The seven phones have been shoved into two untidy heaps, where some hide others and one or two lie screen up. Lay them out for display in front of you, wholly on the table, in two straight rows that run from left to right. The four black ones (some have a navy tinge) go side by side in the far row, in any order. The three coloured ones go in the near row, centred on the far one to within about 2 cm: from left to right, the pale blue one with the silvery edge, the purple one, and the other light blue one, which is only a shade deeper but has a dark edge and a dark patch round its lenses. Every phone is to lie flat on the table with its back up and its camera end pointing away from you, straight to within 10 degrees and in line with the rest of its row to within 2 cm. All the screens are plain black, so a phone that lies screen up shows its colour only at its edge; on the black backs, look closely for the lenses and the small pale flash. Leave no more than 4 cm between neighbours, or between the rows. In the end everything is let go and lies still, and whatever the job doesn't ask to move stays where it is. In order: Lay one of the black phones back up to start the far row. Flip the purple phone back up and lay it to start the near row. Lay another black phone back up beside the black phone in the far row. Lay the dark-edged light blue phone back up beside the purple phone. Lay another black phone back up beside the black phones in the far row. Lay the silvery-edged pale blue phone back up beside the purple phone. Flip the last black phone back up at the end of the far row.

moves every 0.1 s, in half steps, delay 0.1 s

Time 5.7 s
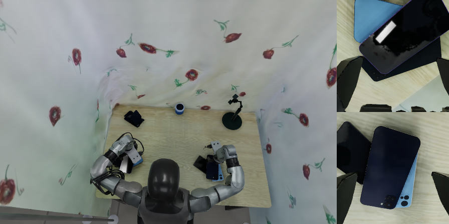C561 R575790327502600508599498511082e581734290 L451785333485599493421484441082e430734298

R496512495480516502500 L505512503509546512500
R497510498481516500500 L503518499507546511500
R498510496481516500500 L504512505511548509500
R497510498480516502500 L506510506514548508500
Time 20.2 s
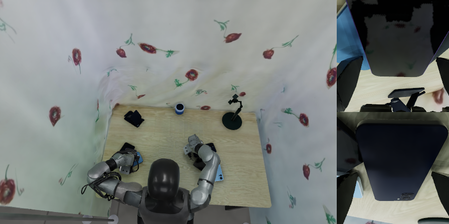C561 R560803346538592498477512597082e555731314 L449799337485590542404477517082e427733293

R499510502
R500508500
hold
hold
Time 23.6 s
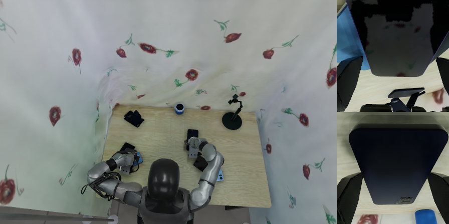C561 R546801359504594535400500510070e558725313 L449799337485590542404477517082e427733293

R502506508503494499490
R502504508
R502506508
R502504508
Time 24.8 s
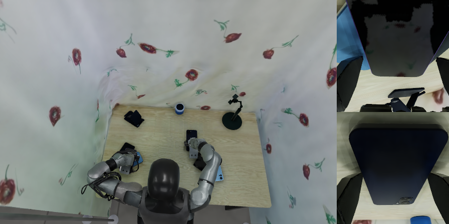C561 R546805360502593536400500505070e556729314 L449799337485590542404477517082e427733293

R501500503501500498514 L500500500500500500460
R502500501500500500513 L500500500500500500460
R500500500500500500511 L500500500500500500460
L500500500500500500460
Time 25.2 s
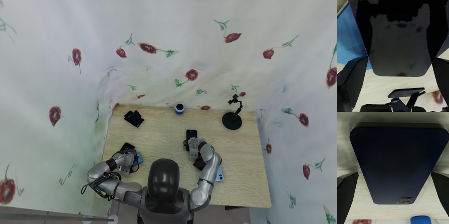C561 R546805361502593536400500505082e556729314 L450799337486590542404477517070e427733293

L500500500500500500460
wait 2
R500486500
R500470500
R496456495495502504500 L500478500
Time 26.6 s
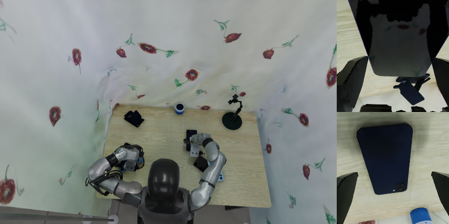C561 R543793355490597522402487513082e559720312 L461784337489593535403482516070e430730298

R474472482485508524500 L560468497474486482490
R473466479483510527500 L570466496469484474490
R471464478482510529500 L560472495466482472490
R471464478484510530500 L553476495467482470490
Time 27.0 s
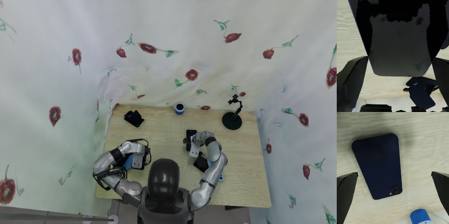C561 R541789352479597514405477521082e561719311 L471779336498598519401496510070e434731304

R469464478484510530500 L553476498468484468490
R469464478486510531500 L551476496471484468490e518484520
R469464478485508533500 L550474498472484466490e516482517
R469464478485508533500 L547478496472484466490
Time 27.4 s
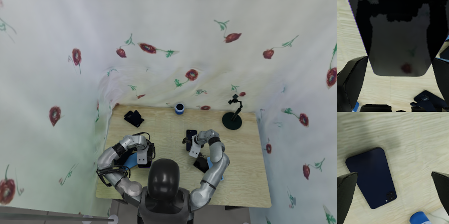C561 R538784348467594507410466528082e562718310 L478776336512599503401512500070e437731308

R469464478485510533500 L547482496471484463490
R470464477487510532500 L548478499475486461490
R470466477487510532500 L547478501475484461490
R470468472486508531500 L547476501477486460490
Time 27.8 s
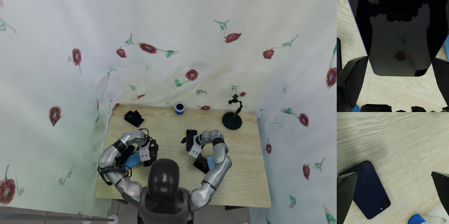C561 R535779344452587503419454537082e565718308 L485774335531594489405529487070e438731310

R471468475485508533500 L546474502479486459490
R472468473486508534500e524510484 L545474504480486457490e504504505
R472466476489510533500e526510481 L545472504480484457490e503506502
R466460479492508535500 L541474502481484458490
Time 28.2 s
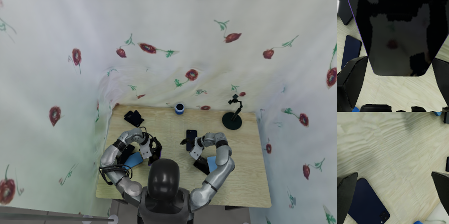C561 R532775339436577498432445548082e569719305 L492772334554582479417547470070e439734310

R462460481492508535500 L544474501482484456490
R468462480492508535500 L542472505485486456490
R468460480491510537500 L541468506486486454490
R469460478491508537500 L541468506487484452490
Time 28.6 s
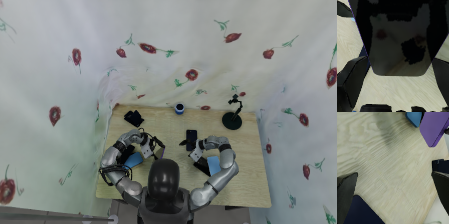C561 R528770335424565499445437554082e573719302 L497771334572565476432559456070e438737310

R469460478493508538500 L538466507489484453490
R469462478494508536500 L538466507492484453490
R469460478496510537500 L535466508492486453490
R470460479496510537500 L532468508493486454490
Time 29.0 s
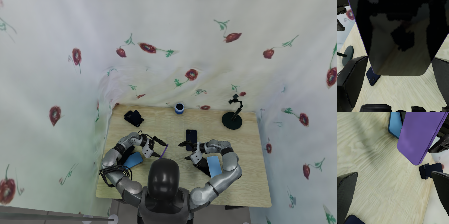C561 R524765331413549501461430560082e576720299 L503770334588544480453568444070e438742308

R474464482497510536500 L530466509494486456490
R473466479498508534500 L527468510497486458490
R473466479498508534500 L525468509498486461490
R480474487500504523500 L516474508501492472490
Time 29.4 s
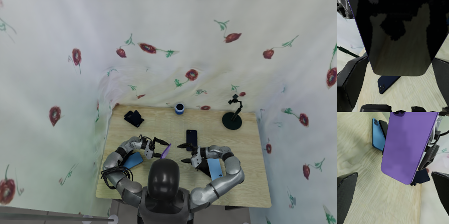C561 R521760328406532507479426564082e578721295 L507768334596522486474573437070e439747307

R481474488501504522500 L513476506501494475490
R485474491501506522500 L513476506501494475490
R485476486500506523500 L514478504500492477490
R488482493499502516500 L510478506503494483490
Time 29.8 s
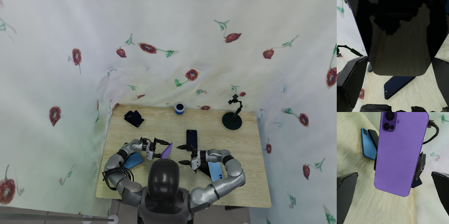C561 R520758326403523509488424564082e579721293 L508767334599513489483574435070e440751306

R488482493501502514500 L510478504502496485490
R488482493501504514500 L511478502503498483490
R487482490499504516500 L511480502502498482490
R488482493501504517500 L509480505502496482490
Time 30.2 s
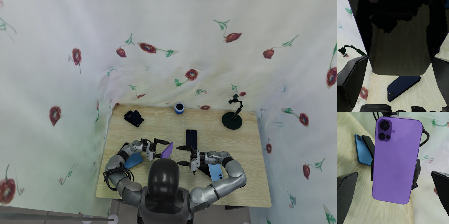C561 R518756324402515511496424565082e580722292 L510766334600506492490575435070e441752306

R490480494501504517500 L507480504502496485490
R493484496501502510500 L505480503503496488490
R494488499500500507500 L505482503504498490490e505510496
R496492500e503508495 L505482503502500492490e504510498
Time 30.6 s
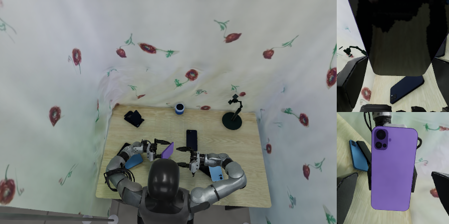C561 R517755323401510513500424565082e581723291 L510766335600502494495575434070e441754305

R496492500e503508495 L505482503502500492490
R494490501 L502482504503500495490
R495486504 L503484502501500494490
R498492503 L502486501
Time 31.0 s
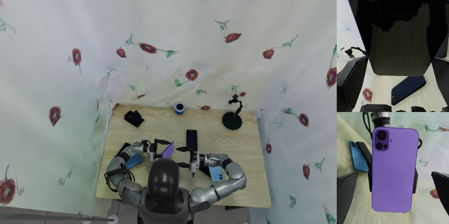C561 R517754323401509512501424565082e581724291 L511765335600500494496576435070e442755305

R499496502 L501492503
hold
hold
hold
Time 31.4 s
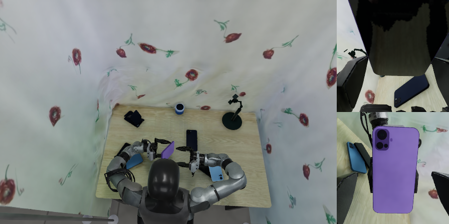C561 R517754323401508513502424565082e581724292 L511764335600499494497576435070e442755305

hold
R491496495500492507500
R483492490501484514500
R480490490500482519500
R481490488501482517500
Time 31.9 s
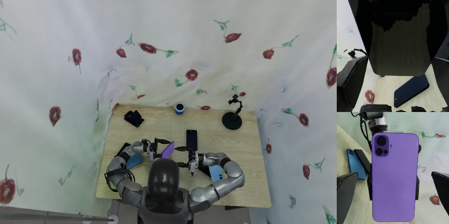C561 R514753322400501506503425566082e579727294 L511764335600499494497576435070e442755305

R484490492502482515500
R485490491502482515500
R485492493501484514500
R487492494501486514500
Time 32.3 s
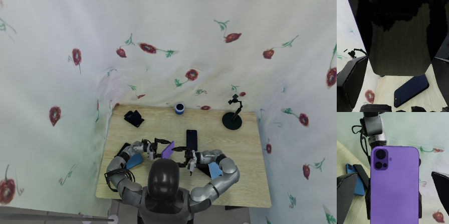C561 R510752321401491495504425566082e576732299 L511764335600499494497576435070e442755305

R488496497501490510500
R488498500501496506500
R493500500
R492502502
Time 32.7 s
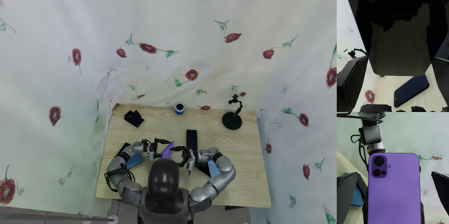C561 R508751320401485491505425566082e574734301 L511764335600499494497576435070e442755305

R489506503
R488506504
R490504505
R492502505
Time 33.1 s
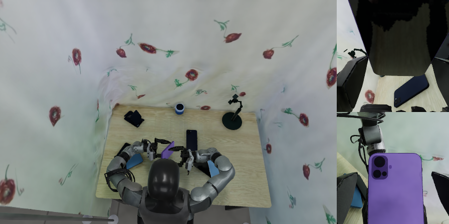C561 R506751321402485491505426567082e573735302 L511764335600499494497576435070e442755305

R497500505
R498500503
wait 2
R496500502
R493500503498500499500
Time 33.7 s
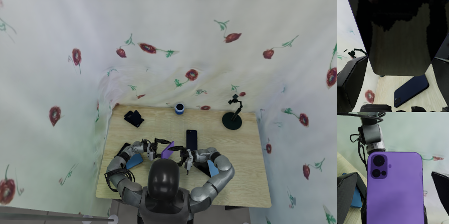C561 R506752321401486491505425566082e572735302 L511764335600499494497576435070e442755305

R489502503
R488502504
R491504504
R491504504
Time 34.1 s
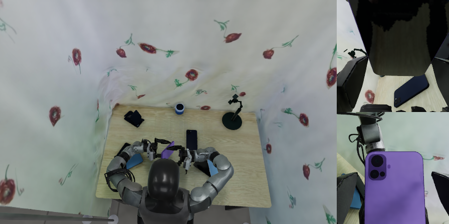C561 R504751322402485491505426567082e571735303 L511764335600499494497576435070e442755305

R490506505
R492504505
R496502502
hold
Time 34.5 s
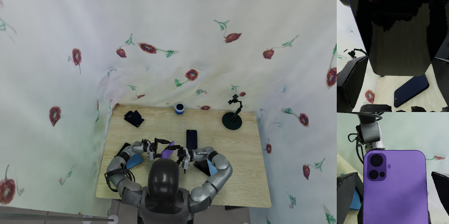C561 R503752322401485491505426567082e571736304 L511764335600499494497576435070e442755305

hold
hold
hold
R500502500500500500460
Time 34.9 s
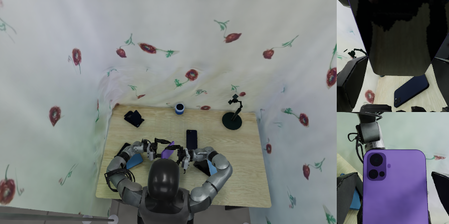C561 R503752322401486491505426567082e571735304 L511764335600499494497576435070e442755305

R502500501500500500460
R502500501500500500460
R500500500500500500460
R500500500500500500460
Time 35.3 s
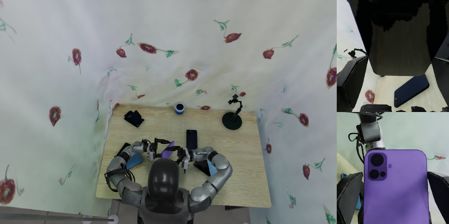C561 R503752322401486491505426567071e571735304 L511764335600499494497576435070e442755305

hold
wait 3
L501500498500500500514
L501500498500500500512
L501500498500500500510
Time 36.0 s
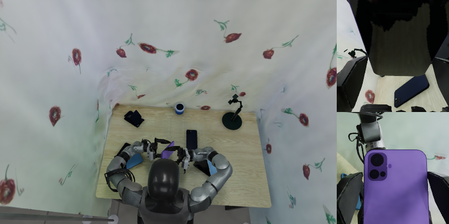C561 R503753323401487491504426567071e571735304 L511763335600498494498576435080e442755305

L500506500
L500506500
L500506500
L500504500
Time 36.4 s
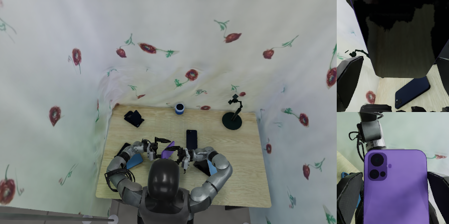C561 R503753323401487491504426567071e571735304 L511763335600498494498576435081e442755305

R521492492 L481508507
R543488484 L466512514
R541512490499514494490 L442514521499494497500
R523540500497524486490 L431518521499490497500
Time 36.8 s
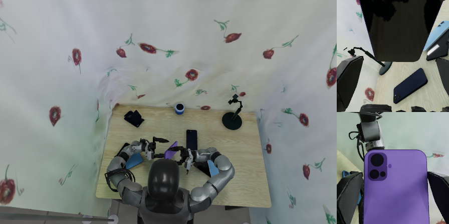C561 R507752322401487494506426567071e573734302 L507765336600499494497576435081e442755305

R508554514495534478490 L425524515500478500500
R501552517496538476490 L427526511499468502500
R499550516491540476490 L435526507497464505500
R498552515489538477490 L443520505496466507500e459496444
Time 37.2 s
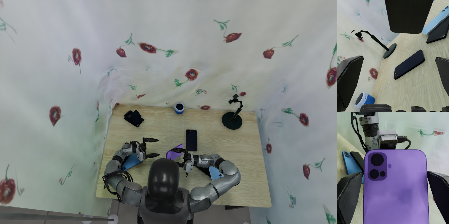C561 R510760324401498514511427567071e578733296 L494771339600500510506574433081e438756300

R498546515485540479490 L449520506494466510500e461490445
R501544514484540481490e513500475 L452514510493464512500
R500542512484540481490e512504477 L453512511492466514500
R499538513485540482490 L457516509490468513500
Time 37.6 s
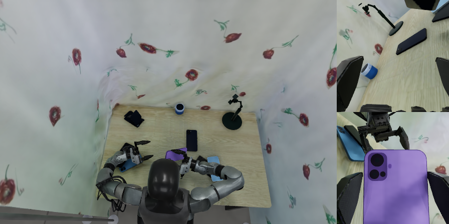C561 R510768326408513537519431570071e581731291 L484775339595508531516571431081e431754290

R497532512484538483490 L460516508486468510500
R500534512482540484490 L460516508484468511500
R500534507479538485490 L461516506481468512500
R501534506479538485490 L461514509480468509500
